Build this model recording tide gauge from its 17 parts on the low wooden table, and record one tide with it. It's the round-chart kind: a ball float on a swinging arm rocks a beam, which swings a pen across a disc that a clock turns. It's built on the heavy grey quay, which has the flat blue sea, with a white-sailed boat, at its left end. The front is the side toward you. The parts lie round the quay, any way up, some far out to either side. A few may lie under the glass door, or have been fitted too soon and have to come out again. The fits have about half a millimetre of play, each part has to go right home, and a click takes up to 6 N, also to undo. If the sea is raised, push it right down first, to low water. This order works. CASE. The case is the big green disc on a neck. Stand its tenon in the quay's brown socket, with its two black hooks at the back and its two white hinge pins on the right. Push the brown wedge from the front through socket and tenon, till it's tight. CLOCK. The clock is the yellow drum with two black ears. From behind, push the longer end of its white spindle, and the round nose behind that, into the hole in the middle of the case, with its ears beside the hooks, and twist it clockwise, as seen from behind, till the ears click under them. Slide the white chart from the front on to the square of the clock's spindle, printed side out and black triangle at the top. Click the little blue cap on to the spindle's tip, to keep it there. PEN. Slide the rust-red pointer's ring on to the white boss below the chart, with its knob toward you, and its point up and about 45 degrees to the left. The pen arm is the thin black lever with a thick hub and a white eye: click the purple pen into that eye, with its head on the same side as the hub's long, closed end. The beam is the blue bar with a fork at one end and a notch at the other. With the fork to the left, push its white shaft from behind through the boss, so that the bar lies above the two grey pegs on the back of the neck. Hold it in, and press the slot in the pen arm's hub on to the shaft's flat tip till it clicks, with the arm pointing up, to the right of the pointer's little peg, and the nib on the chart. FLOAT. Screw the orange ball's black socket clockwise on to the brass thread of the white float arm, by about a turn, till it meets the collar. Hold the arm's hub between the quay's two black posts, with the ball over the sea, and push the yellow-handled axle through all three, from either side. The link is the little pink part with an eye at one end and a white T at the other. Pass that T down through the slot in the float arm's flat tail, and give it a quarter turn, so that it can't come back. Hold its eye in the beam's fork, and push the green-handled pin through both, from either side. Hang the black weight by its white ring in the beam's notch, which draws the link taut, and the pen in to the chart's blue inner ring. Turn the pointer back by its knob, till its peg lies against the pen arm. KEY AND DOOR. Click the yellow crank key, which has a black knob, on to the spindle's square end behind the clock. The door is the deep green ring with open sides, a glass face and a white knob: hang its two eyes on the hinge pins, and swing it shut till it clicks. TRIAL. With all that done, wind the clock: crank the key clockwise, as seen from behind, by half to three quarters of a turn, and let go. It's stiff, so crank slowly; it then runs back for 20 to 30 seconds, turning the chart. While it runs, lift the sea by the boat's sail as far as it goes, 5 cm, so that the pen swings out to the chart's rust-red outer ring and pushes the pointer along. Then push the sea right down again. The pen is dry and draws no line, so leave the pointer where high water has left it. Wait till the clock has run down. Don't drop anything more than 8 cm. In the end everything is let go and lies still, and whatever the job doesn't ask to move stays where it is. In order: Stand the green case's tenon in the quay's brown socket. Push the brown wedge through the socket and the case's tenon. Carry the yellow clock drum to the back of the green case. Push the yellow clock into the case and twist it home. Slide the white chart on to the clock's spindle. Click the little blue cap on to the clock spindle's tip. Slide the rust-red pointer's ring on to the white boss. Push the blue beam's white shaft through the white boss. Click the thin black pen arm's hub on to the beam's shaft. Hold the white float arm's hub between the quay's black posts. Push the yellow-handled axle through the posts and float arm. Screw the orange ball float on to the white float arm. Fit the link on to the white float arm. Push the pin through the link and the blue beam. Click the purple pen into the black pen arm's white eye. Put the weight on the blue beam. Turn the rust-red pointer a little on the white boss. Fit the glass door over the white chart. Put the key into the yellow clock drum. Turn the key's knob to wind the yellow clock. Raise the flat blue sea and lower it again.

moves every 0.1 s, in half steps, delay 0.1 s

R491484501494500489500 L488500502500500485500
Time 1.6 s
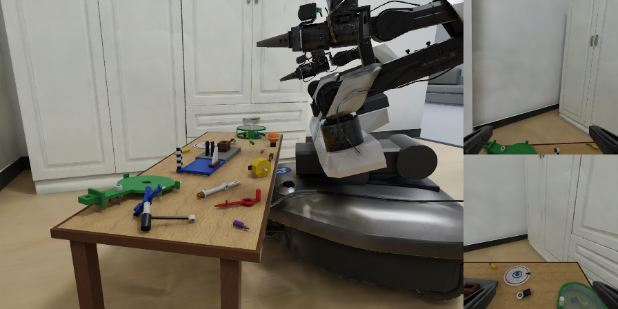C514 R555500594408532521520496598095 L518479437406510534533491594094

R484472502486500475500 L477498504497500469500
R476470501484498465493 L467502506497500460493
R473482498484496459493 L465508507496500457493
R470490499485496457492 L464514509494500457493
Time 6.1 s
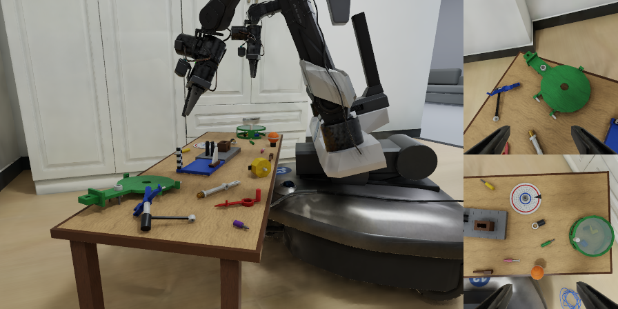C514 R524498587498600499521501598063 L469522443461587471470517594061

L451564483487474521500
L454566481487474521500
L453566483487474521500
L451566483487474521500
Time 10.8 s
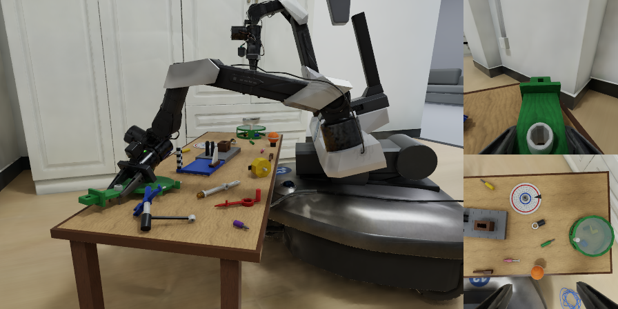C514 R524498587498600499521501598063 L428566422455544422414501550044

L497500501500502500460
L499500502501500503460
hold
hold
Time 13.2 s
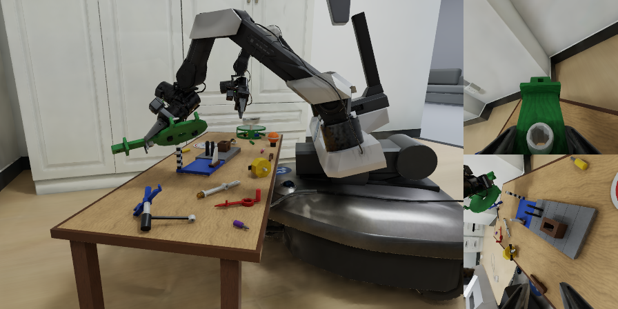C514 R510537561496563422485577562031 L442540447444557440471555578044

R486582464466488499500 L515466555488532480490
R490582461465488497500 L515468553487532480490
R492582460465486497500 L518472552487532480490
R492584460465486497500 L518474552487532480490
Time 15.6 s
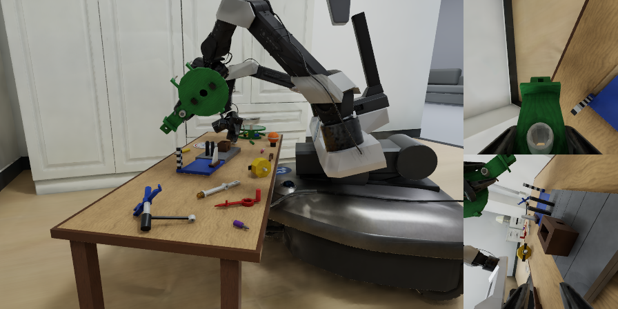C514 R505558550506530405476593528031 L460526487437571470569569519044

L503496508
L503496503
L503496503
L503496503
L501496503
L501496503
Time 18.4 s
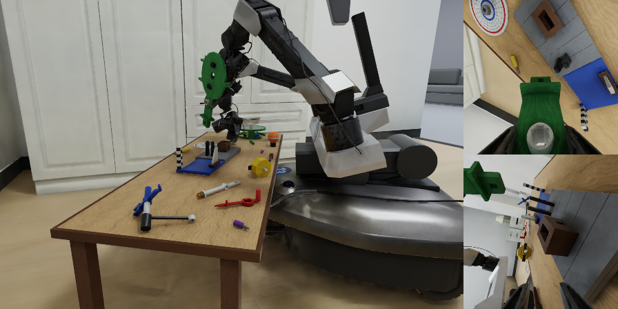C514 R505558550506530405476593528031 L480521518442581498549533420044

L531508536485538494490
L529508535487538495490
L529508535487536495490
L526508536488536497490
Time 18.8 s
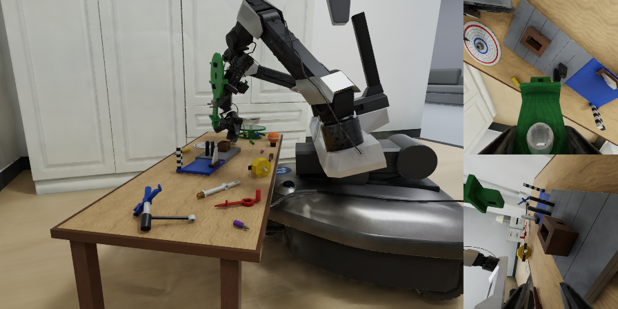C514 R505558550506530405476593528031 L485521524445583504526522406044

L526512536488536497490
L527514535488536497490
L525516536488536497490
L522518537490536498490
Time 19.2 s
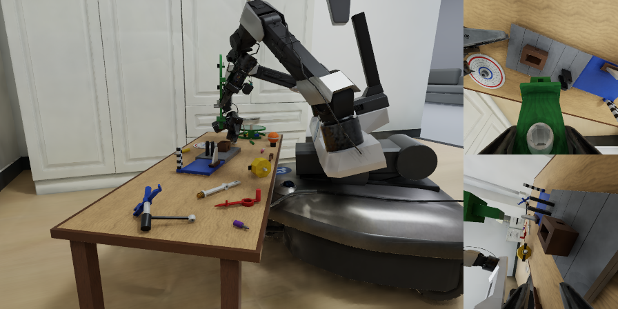C514 R505558550506530405476593528031 L490523530448585509500511401044

L516526536490534498490
L513532533490532498490
L503536525494522500490
L498536516496514499490
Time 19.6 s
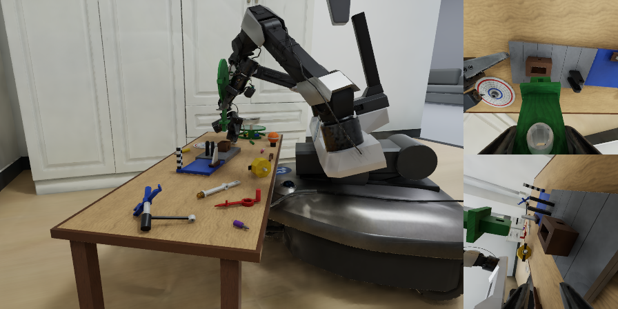C514 R505558550506530405476593528031 L493527537451586515477504403044

L492532510496508499490
L490524504498504499490
L492522503
L495520502500502500490
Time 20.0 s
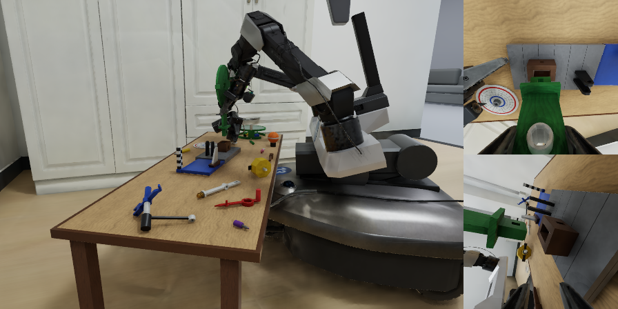C514 R505558550506530405476593528031 L492531539452586516470502404044

L497520501
L496522500
L496520500499502497490
L496518500
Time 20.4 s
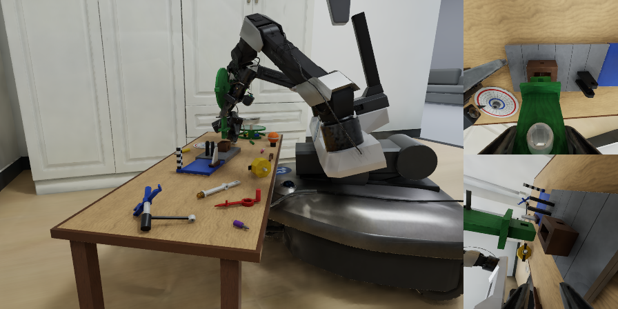C514 R505558550506530405476593528031 L492534539452586517469501405044

L496512500
L496506500
L497502501
L497502501
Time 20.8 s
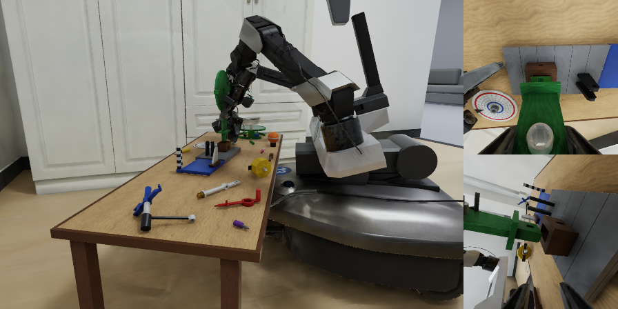C514 R505558550506530405476593528031 L492536539453587516468501405044

L497502501
hold
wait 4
L502500501500500506490
L504498501500502511490
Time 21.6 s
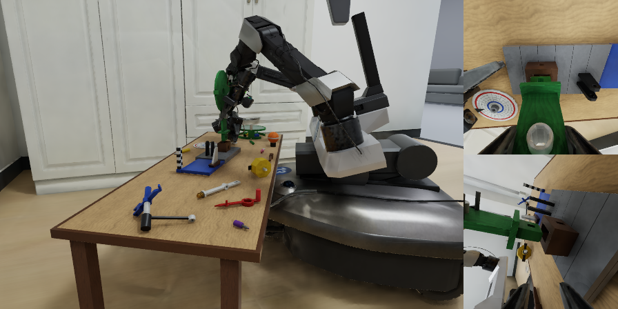C514 R505558550506530405476593528031 L491536539452586517469501405044

L504498500500502506490
L506494502
L501492503
L503492503
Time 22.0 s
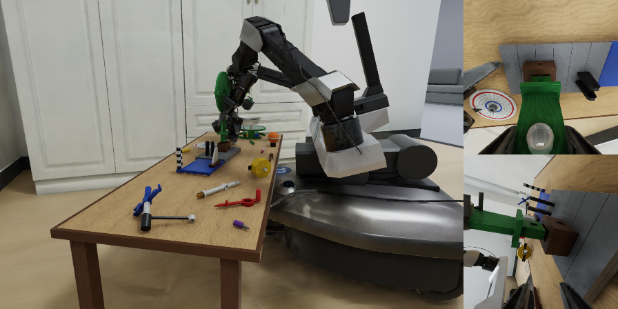C514 R505558550506530405476593528031 L491537539450585516468500405044

L503494503
L503496503
hold
hold
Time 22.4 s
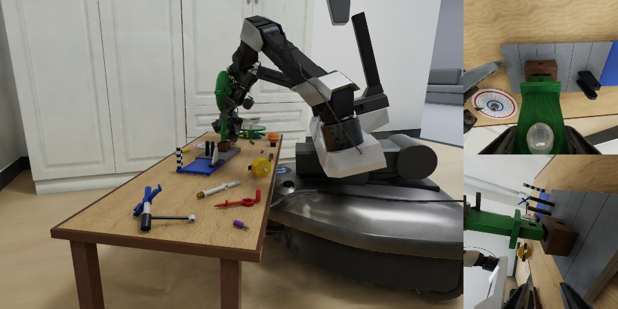C514 R505558550506530405476593528031 L492536539450585517468500405044

hold
L499506497
L497512497
L495514496
L497514497
L497516497
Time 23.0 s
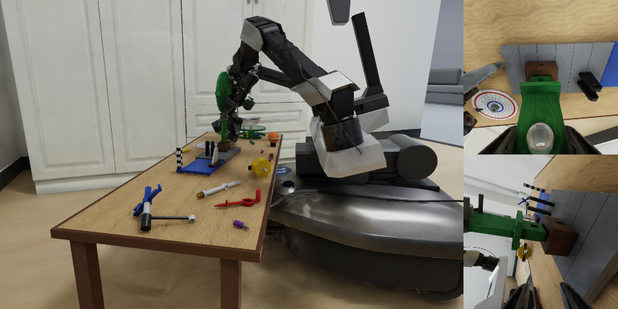C514 R505558550506530405476593528031 L492537539449584517468500405044

L497518497
L497520497
L497518497
L497514497
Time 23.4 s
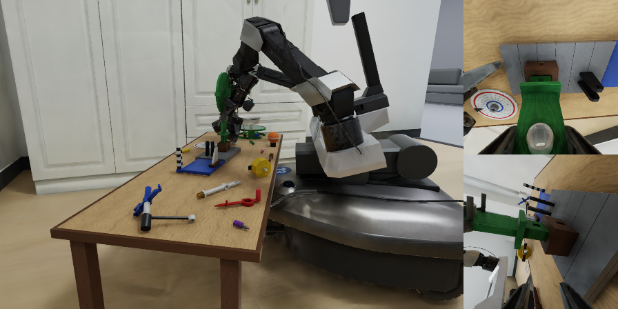C514 R505558550506530405476593528031 L492538539449584518468500405044

L496514499
L496512499
L497514497
L497514497
L496512499
L496512499
L499512497
L499512497
L498512499
L497512497
L499512497
L499510497
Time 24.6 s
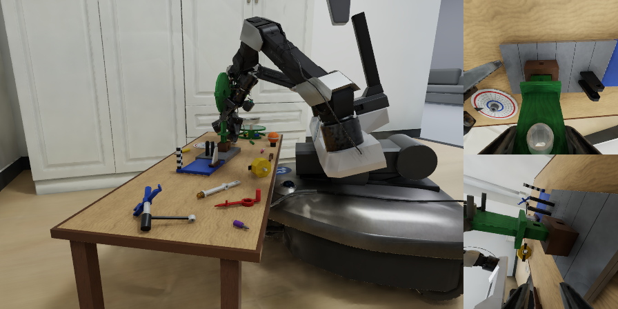C514 R505558550506530405476593528031 L491538539449584518468501405044

L501510496
L501510496
L505500498498498499490
L507488499497496501490
L507490499
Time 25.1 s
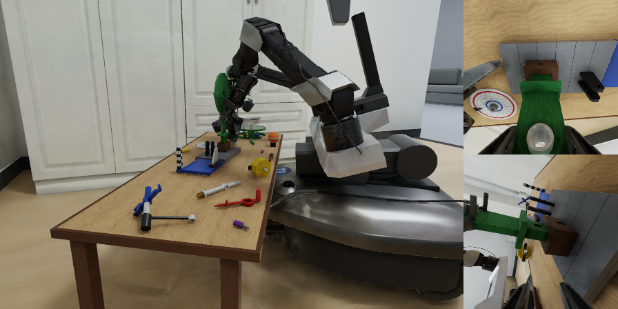C514 R505558550506530405476593528031 L491539539449584517469501405044

L507488499
L507488499
L507488499
L505490498
L503490499
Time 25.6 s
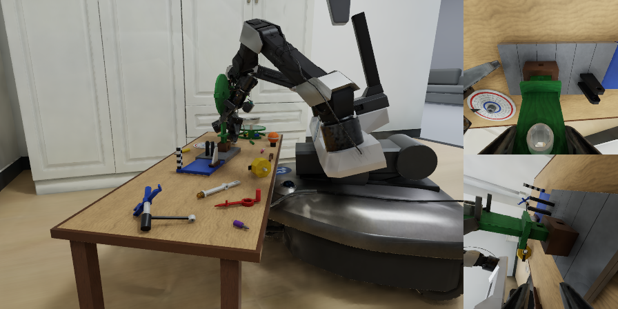C514 R505558550506530405476593528031 L491539539449584516470500405044

L503492499
L503494499
L504494500
L506494502
L506496500
L507496499
L505496498
L503496497
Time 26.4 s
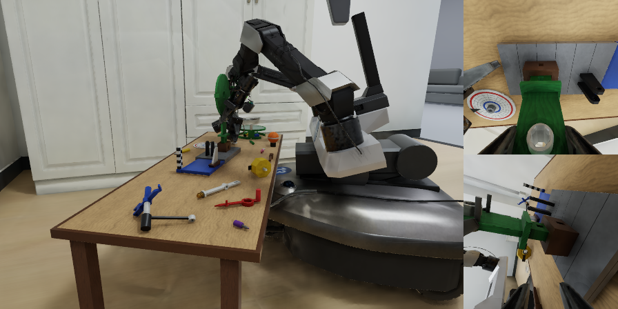C514 R505558550506530405476593528031 L491539539448584516470500405044

L501496498
L499498497
L500500500
hold
L504500501
L506498502
L506500500
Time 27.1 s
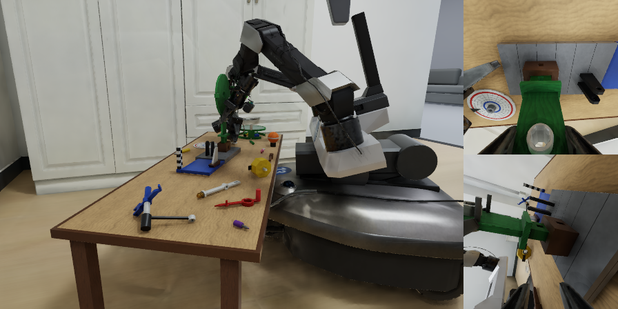C514 R505558550506530405476593528031 L491539539448584516470500405044

L505500498
L503500499
L501500498
hold
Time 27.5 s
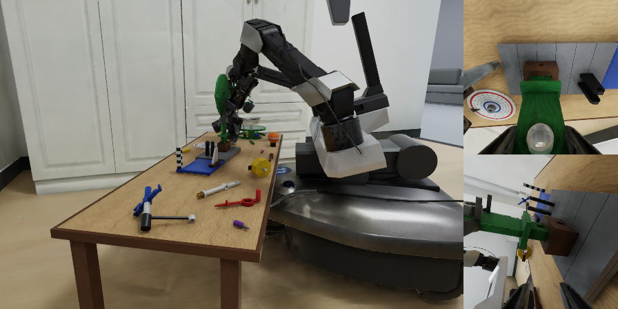C514 R505558550506530405476593528031 L491539539448584516470500405044

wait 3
L503504499
L503508499501502498490
L503512499
L501514498
L503510499
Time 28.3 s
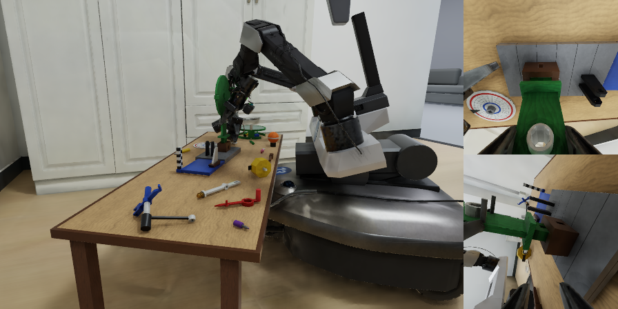C514 R505558550506530405476593528031 L491541539448584517469501405044

L503506499
L503504499
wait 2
L504506501
L504510501
L502514501
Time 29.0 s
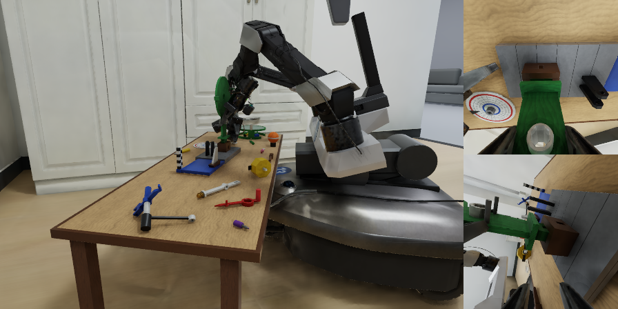C514 R505558550506530405476593528031 L491541539448584517469501405044

L503518499
L503512499
L503508499
L502504501
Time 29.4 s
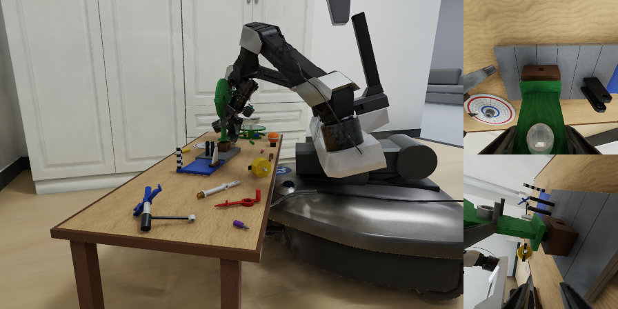C514 R505558550506530405476593528031 L491543539448584517469501405044

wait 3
L503508499
L502512501
L502514501
L501518498
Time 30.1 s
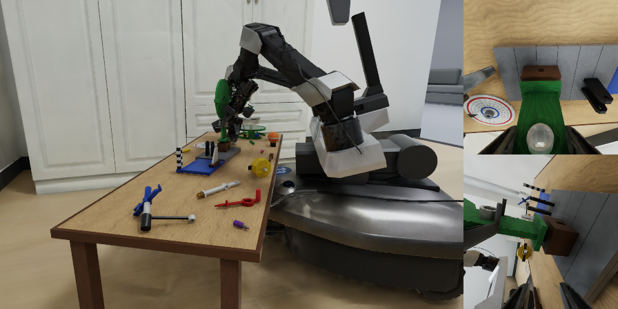C514 R505558550506530405476593528031 L491544539448584517469500405044

L501514498
L501510498
L501508498
L501506498
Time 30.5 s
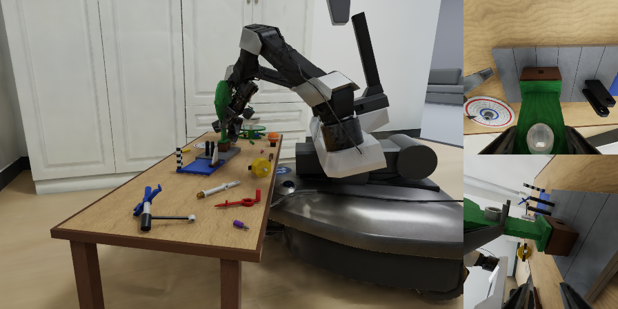C514 R505558550506530405476593528031 L491545539448584518469501405044

L501506498
L501506498
L501506498
L501506498
L501506498
L501506498
L500504500
L501504498
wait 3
R522502494510492513500 L499498502
R544502487518486525500 L497492503502500501490
R556494479519482529500 L497492503502500501514
R554488478518480531500 L497494501502500501509
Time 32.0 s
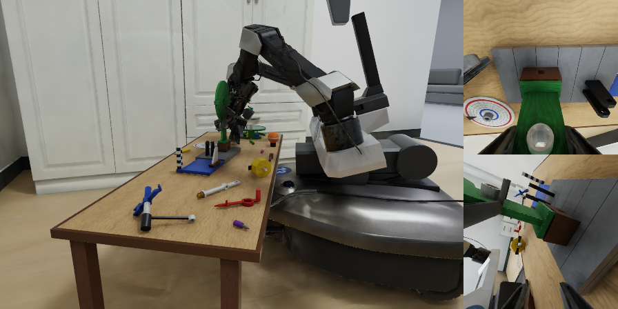C514 R510560549508538408466588534031 L491545539448584518469501405044

R551488480518480531500 L497494501501500503507
R552490478518482531500 L494482504
R549490479518482531500 L508450501502498505500
R549490479519480529500 L523424496
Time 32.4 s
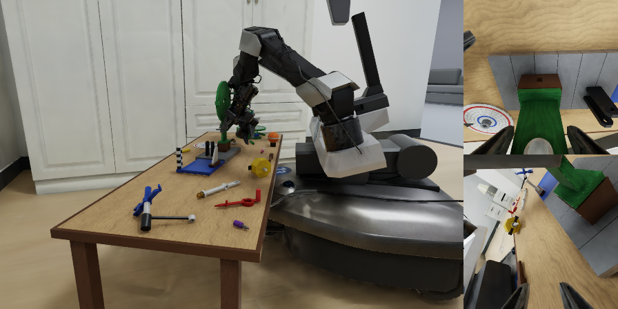C514 R520560546509552415445574540031 L492548538450585516469499405053

R528490483510486519500 L521434502
R528490483510488519500 L515432489505500504500
R531498487516484526500 L514428471
R530494488510488517500 L511442477
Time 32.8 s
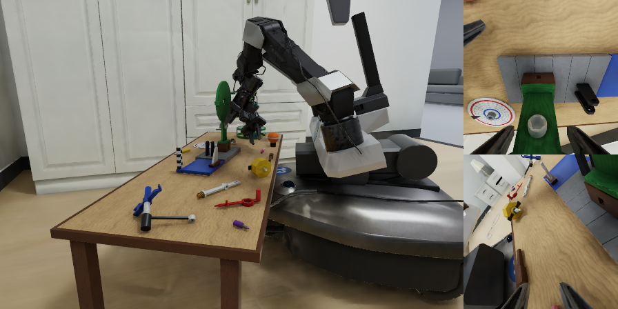C514 R526560544508562422431559541031 L496540535449585515469499405053

R520492487507490514495 L501434477507500505500
R520498488510488517495 L495434459507500505500
R524498488512486518500 L495432448
R525496486512486520500 L488422450507498503500
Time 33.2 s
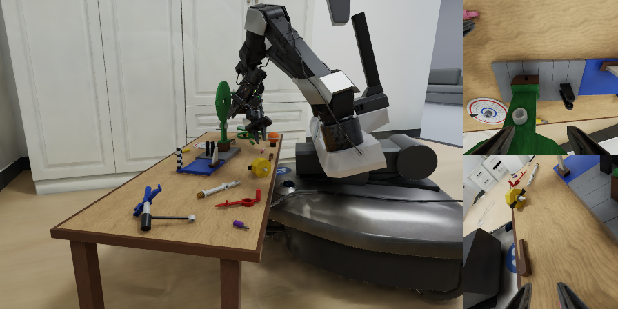C514 R530560542506569428422548540026 L498532528450585515469498405053

R522496487512486520500 L482422448506498502500
R524496488510486519500 L480424442
R515496489506490511500 L484444464
R514498491507492509500 L480446468
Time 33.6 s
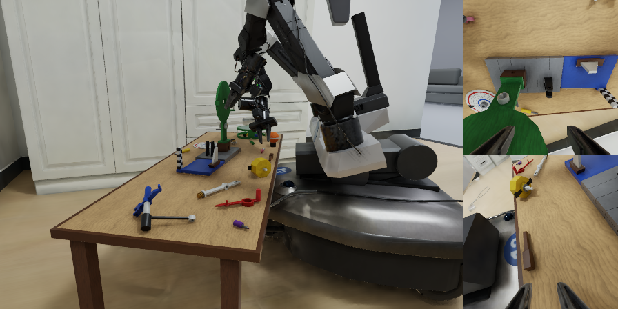C514 R534560541502575434414535537026 L496522518450585516469500405053

R511500494508492512500 L478448470
R514498493506490511500 L477448467
R512498492504492510500 L478450474
R509498493505494509500 L483458478
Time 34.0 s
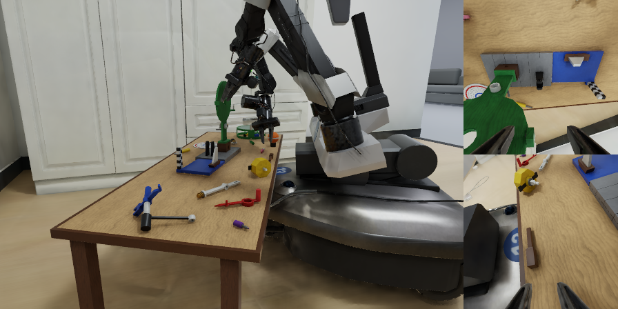C514 R536560540500579438410526534026 L494516513450585516469500405053

R510500496504494506500 L486466481
R511500494508490512500 L491474490
R514500493512488518500 L493482495
R517498490510488517500 L496486499
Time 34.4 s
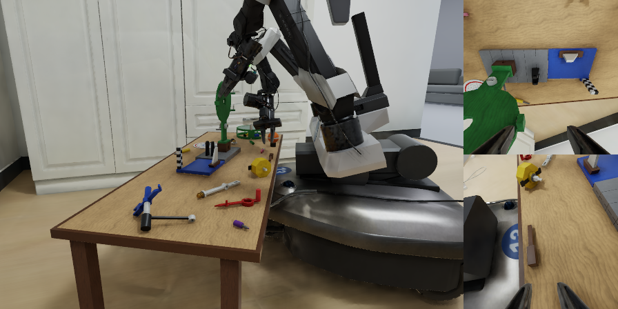C514 R537560539496582443407518531026 L492513510449585517469500405053

R520498488510486517500 L496486499
R519500490512486518500 L496486499
R520502488512484518500 L496486499
R516502491507488509500 L496488499
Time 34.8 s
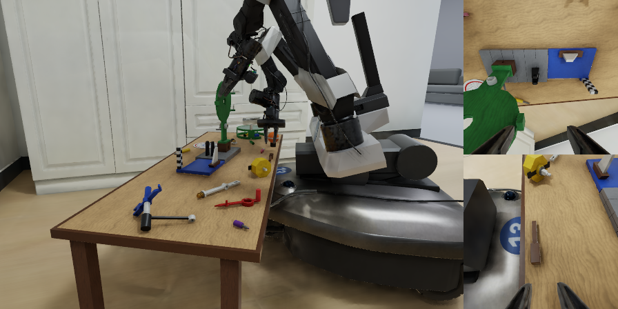C514 R539560538489586449403502525026 L492512510449585517469500405053

R514502493 L498492499
R507502499 L500496500
R504502500
hold
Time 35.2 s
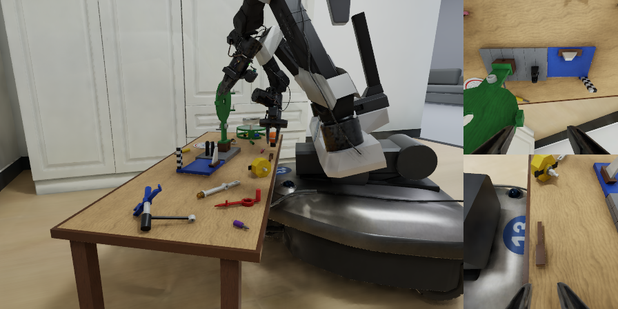C514 R540560537488586450402499522026 L492511510449584517469501405053

hold
R497516480501502498500
R493526463
R494530455497498497500
R500524468
R499522476
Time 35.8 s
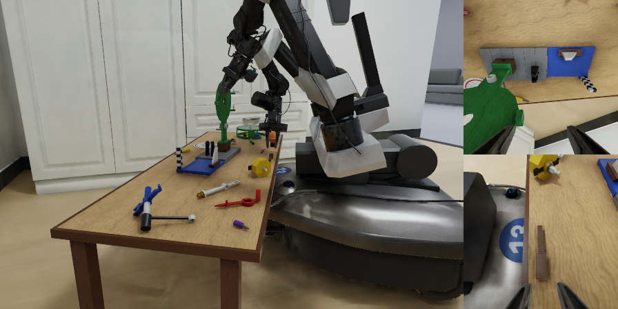C514 R539564532489586451403501523026 L492511510449584517469500405053

R498520478
R496518477
R499516482
R498514484
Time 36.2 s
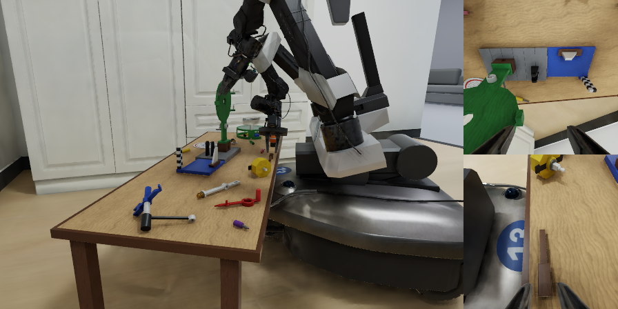C514 R539567528490586450402502522026 L492511510449584517469500405053

R497514486
R496514488
R497516490
R499512493
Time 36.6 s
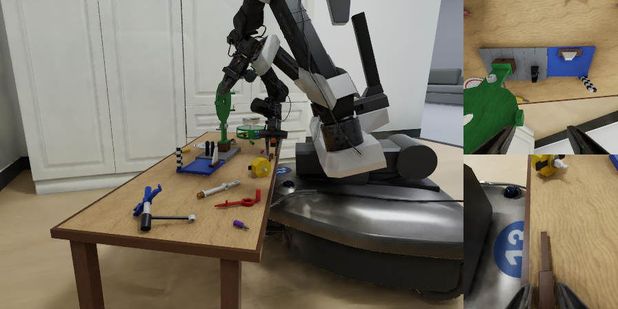C514 R539570526490586450402502522026 L492511510449584517469501405053

R498506495500500500474
R497502497500500500474
R496500499500502500487
R496500499500502500487
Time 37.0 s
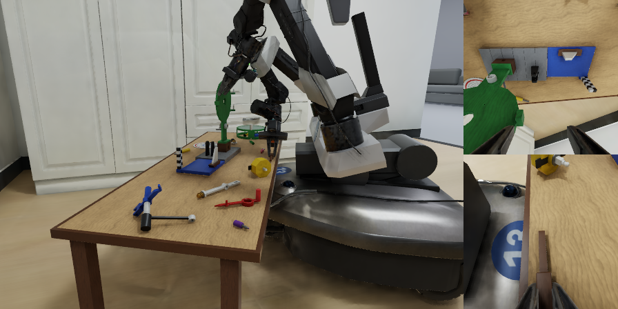C514 R539571525490586450402502522014 L492511510449584517469501405053

R498500499500500500487
hold
hold
hold
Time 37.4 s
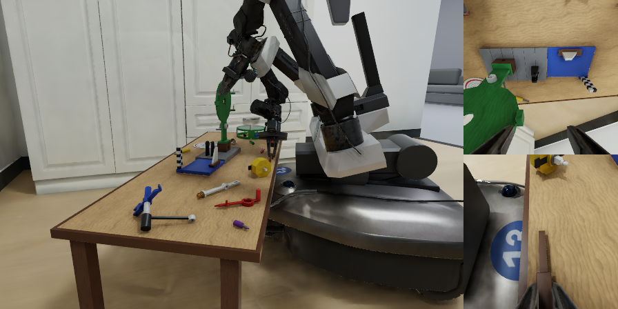C514 R538571525490586450402502522014 L492511510449584517469501405053

hold
R500480500500504500490 L501516496515500495494
R501460503500508500490 L502532494530498488494
R496458499499518502490 L499542482534496485491
R491464496499526504490 L495540481536494486494
R493476495499532504490 L495544485536494486491
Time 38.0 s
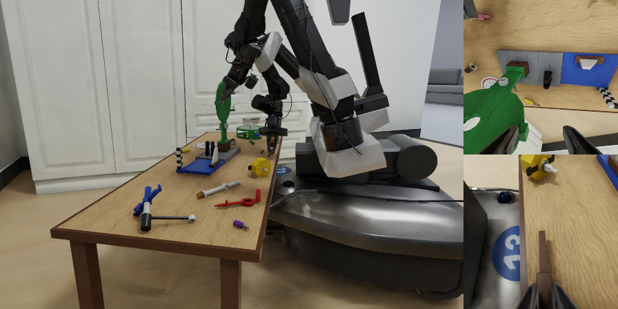C514 R538566526486587452405502532014 L493517510456583534470522407043

R497486497499534502490 L494550487535494484494
R501490496500534500490 L493556491535494484491
R501494498500532500490 L491562494532492485494
R501494498500532500490 L493572501530494484495
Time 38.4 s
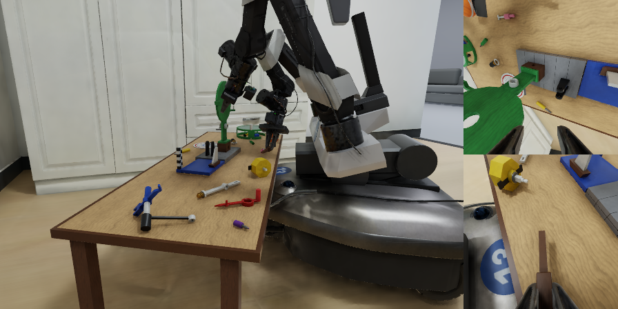C514 R536564526473586458417502556014 L493525511463575555476550417033

R498496499501534498490 L493578506531496482500
R497496497501534498490 L493584508529496481500
R493496497500534500490 L492590510529496481500
R489496496502532501490 L491594516529496481500
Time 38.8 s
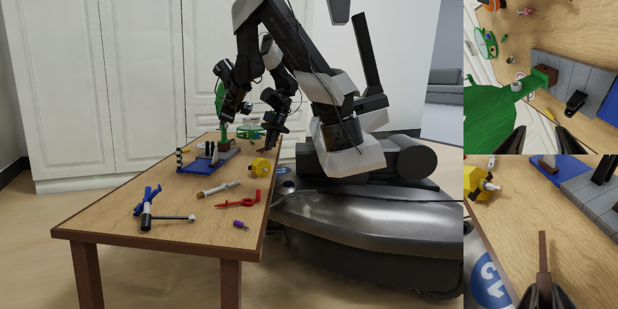C514 R534563527464587467435503576014 L491535514469561573483572432030

R488498497502534501490 L493598517530496480500
R493498495500520500490 L500574506514498486500
R491498496500518500490 L503550493499498493500
R485500500500530500490 L500516494
